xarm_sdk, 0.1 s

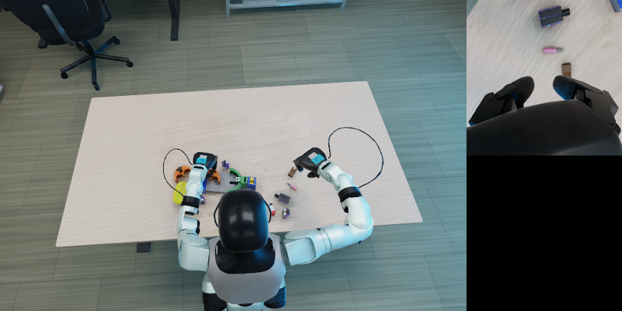R 301 -248 175, 0 0 -100, 70 72 0, 23, tips -11 67 126, -10 97 124, -47 42 56. L 369 117 80, -6 -16 -98, 90 -43 2, 23, tips 10 65 126, 11 95 129, 46 40 54. Camera -112 27 1105, 47 -1 -88, -5 -100 -2
right.set_servo_cartesian([300.5, -248.0, 175.2, -179.8, -0.1, 135.8])
right.set_gripper_position(201)
right.move_thumb(-10.8, 66.7, 125.6)
right.move_index(-10.0, 96.7, 123.5)
right.move_middle(-46.9, 42.4, 55.6)
left.set_servo_cartesian([369.1, 116.8, 79.7, 178.9, 10.0, 64.3])
left.set_gripper_position(205)
left.move_thumb(10.4, 64.5, 125.8)
left.move_index(10.8, 95.1, 129.0)
left.move_middle(45.8, 39.6, 54.2)

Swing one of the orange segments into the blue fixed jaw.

right.set_servo_cartesian([300.5, -247.9, 175.2, -179.9, -0.2, 135.9])
right.set_gripper_position(235)
right.move_thumb(-10.8, 66.8, 125.6)
right.move_index(-9.8, 95.9, 123.3)
right.move_middle(-46.9, 42.4, 55.5)
left.set_servo_cartesian([367.4, 116.6, 77.7, 179.5, 10.3, 66.0])
left.set_gripper_position(0)
left.move_thumb(9.8, 67.2, 125.2)
left.move_index(10.3, 93.1, 128.4)
